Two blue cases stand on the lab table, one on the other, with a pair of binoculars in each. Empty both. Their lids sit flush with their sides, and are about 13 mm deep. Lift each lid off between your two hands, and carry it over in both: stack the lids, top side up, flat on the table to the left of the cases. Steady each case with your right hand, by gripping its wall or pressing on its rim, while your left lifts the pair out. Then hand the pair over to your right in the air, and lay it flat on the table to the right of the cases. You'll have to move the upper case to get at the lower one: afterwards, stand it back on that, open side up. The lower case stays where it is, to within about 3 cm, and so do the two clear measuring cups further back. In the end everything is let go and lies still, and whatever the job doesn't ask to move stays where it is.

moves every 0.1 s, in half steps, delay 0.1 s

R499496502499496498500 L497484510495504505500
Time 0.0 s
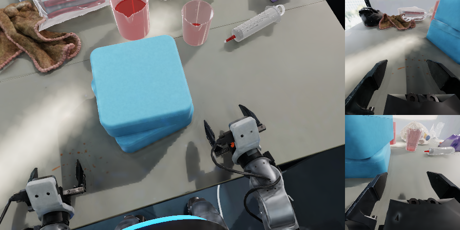C569 R528656311465527590592490539082e556643225 L437660282477533592597505523082e462642197

R497494503497490495500 L497466520492508508500
R495488505494484492485 L494446530486512513500
R494484507492480492485 L492438531481512516500
R497486505492480492491 L491442529479512515500
R496484507490476489500 L491454520480510513500
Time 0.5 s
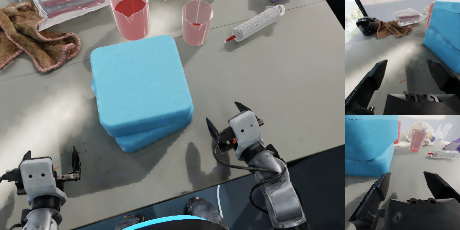C569 R527654312458531585587486548068e559642229 L437649289482536591598515514082e454643203

R496480509489474487500 L490462516481508510500
R496476509489470485500 L490480508479522548500
R496480507487470486500 L490496499475538587500
R496480509487470486500 L497504497477552614500
R499480512485472486500 L501498504480556615500
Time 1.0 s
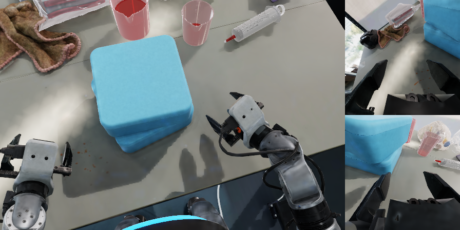C569 R525649314443542571571481568068e567637239 L436643291484545588586550490082e437634211

R501480511486472484500 L498496506482556615500
R501480511486472484500 L495496505484554618500
R501482511485472486500 L495494505485554620500
R501480513485472486500 L493496502483554622500
R503480513487472486500 L492498500481556621500
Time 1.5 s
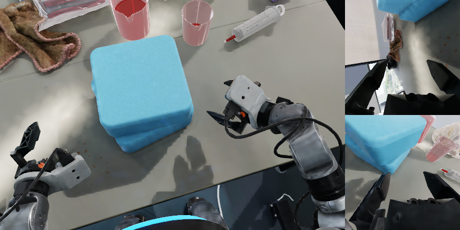C569 R523644316434556549548481586068e571627253 L437643292485544588497589455082e423611214

R503478513488472484500 L490500499480556623500
R502476515489472485500 L494496507486542585500
R502474515489472485500 L502486515492528547500
R502478515489472485500 L513472530490524524500
R502480517490474483500 L522460543488530522500
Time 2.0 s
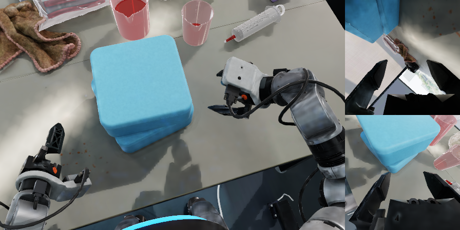C569 R521639317430567526522485596068e570618265 L440643293490548587438566457082e421602218

R496486515490474483500 L526456550484534521500
R492490514490474483500 L527458548482534520500
R490494514490474483500 L527458548480532520500
R486494513490474483500 L529458549481532518500
R486494513490474483500 L529460547481532518500
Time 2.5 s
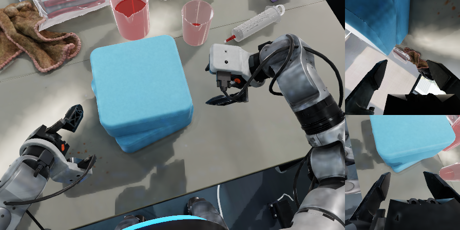C569 R516638319436576504497492600068e563610275 L450636303508560579419550470082e422598226

R486492513490472483500e451456539 L527462546481532518500
R489492512491476485500e452456533 L535474540481532516500
R493494511492482490500 L533486531482528514500
R492494506493488496500 L520492520487518509500
R497488510 L514490518492512508500
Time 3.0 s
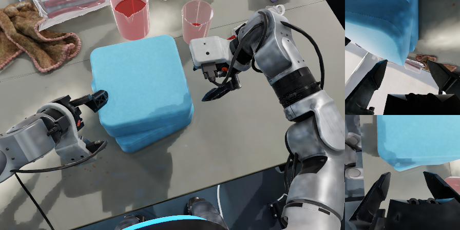C569 R513639319445583488478500598068e554605281 L459634308519572566408537485082e425598239

R501484511 L516486519495510505500
R497482510501500502500 L521482522497510503500
R496480509e497476503 L513482520497508503500
R494480509 L510480519499506502500
R497488505 L504478516
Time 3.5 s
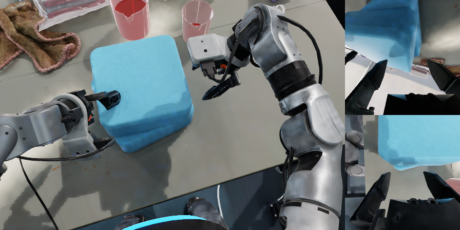C569 R513638320447583485475501597068e551602282 L464636310521579557405530494082e429598246

R498492506 L504476516502502499500
R498492506 L508476519502502499500
R499494504 L511476520502504499500
Re504482499 L510476519502502499500
Re504484499 L504474517
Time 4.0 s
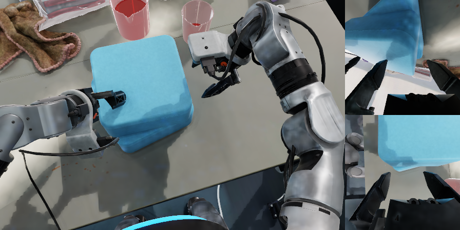C569 R513637320446583486476501597068e551601283 L466637310522581554404528497082e430597249

R502502499 L500474515505498497500
R501506498 L496474514507496496500
L498474514507496496500
L498474514507496496500
L496474514507496496500
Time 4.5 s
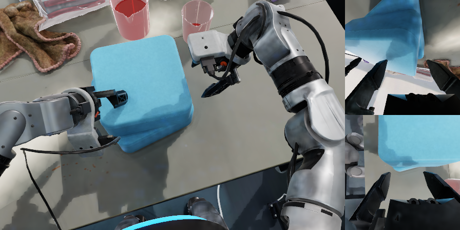C569 R513637320446583486476501597068e551599283 L467637311522582553404527498082e431597250

L496476514505496495500
L499480510505498497500
L498488506
L502496501
hold
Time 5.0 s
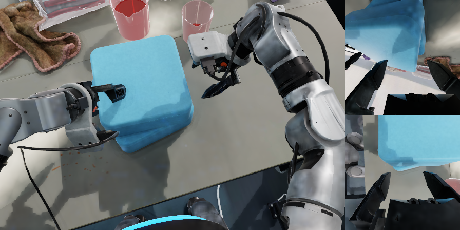C569 R513637320446583486476501597068e551599283 L467634312522580555404529497082e431596250

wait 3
R494500500 L504500501
R488500499 L509498504
R478502498 L517498506
R470504496 L527498509
R465502493499496502500 L530498506499500498500
R465498491499494502500 L534498505499504496500
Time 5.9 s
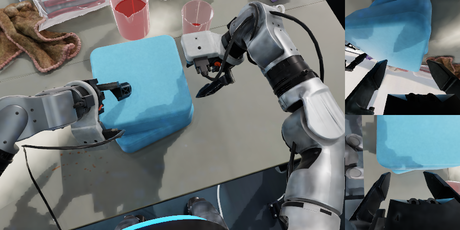C569 R509637320446583486476500597068e550599283 L470633313523580556404529498082e433596252

R464496488499492504500 L539498500500506494500
R458494485498488506500 L552494499501512490500
R463494484500488506500e487488503 L548494498501512490500
R463490484500488506500e489486503 L553490495501514488500
R458490479499486510500 L559488495502516486500
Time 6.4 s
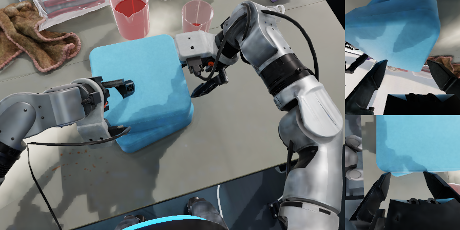C569 R507637320447584487476500597068e549598283 L471634314520581556404526496082e434596253

R461480482497486510500 L557480494502516486500
R463472482499486510500 L558470492502518486500
R463462484499486510500 L558460492502518484500
R463456484500486508500 L556456492502518484500
R463460484500486508500 L556460492500518484500
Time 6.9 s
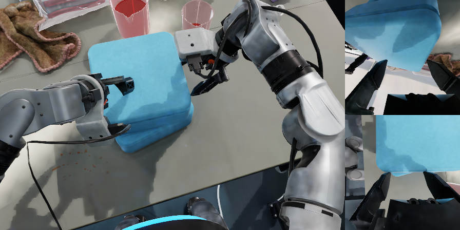C569 R507634320446583487476500597067e549596283 L470631314518581556403525495082e434595254

R465466483500486508500 L558466492500518484500
R465478483500486508500e489484501 L558478490500518484500
R467484483500486508500e489486501 L558484490500518484500
R465490483498486508500 L558486492500518484500
R465490483497486510500 L558486492500518484500
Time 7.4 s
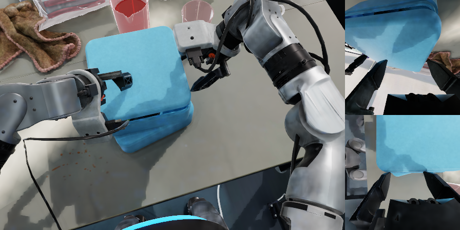C569 R507630320447584487476500597067e548593283 L470627314518581556403525495082e435593254

R465488485500488508500 L558486492502518484500
R465488483500486508500 L558488492502518484500
R465490483500486508500 L558488492502518484500
R465488485500486508500 L558488492502518484500
R465488485500486508500 L557488494502518484500
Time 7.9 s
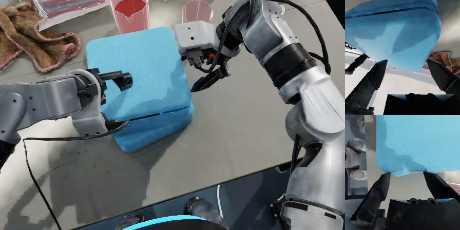C569 R507630320447584487476500597067e549593283 L470627314518581556403525495082e435593254

R462488478499488512500 L554488489502518484500
R460488473498488514500 L551488486502518484500
R447488449496492522500 L535490468502516486500
R438490428494494530500 L523490452502516486500
R429488409491494533500 L514490439502516486500
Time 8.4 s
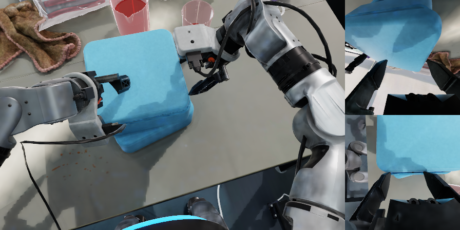C569 R505630317443581487478500598067e552593282 L469627312518581556403525495082e433593251

R423486406491496533500 L506492436502514486500
R426482411494496531500 L505492439502514486500
R428480411496496532500 L505492439502514486500
R428478411496498532500 L503494439502516486500
R430478413496498532500 L503496439499516487500
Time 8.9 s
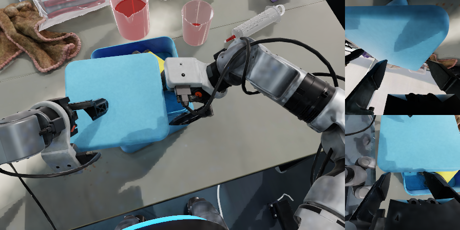C569 R496631302430570488484501599067e562595277 L459626300517580558404526494082e425592238

R429476415497498534500 L499498440499516487500
R427476417499500537500 L497498439500514485500
R431472424499500535500 L502500445500514485500
R428468426499502535500 L497502448501514488500
R426468427499502537500 L491504448499514487500
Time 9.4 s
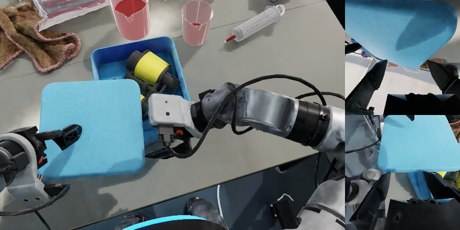C569 R485633286419558492491501600067e564600276 L448626288516579559404525492082e423587220

R429468432499500537500 L496506451497516487500
R430468436500502533500 L493506455497514487500
R425468437501504529500 L487508453498514485500
R433468441499502527500 L493510457496512483500
R432472445499502520500 L492516459496514483500
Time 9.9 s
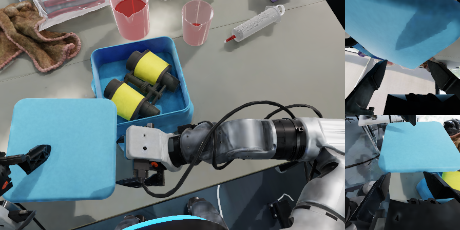C569 R473633276412548496495499600067e559606278 L437624279513578561403523491082e427581209

R427474446500502516500 L484518457495512480500
R435474454498500514500 L493518463495512480500
R442484462499502512500 L500532469493512480500
R441498466497502510500 L499544473493512480500
R445520467498500508500 L507568475493512480500
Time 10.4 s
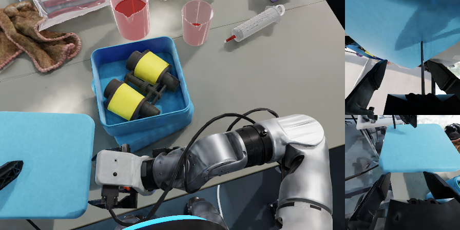C569 R463634268411546500499498600067e548612281 L426626273512578562403522491082e430578204

R456536478498498506500e458550485 L519586482493514478500
R471520486500498508500e479540486 L534568488495514480500
R476524490502498509500 L542572490493516480500
R478530488502496509500 L548582490491516479500
R477524486499496510500 L547578487491516479500
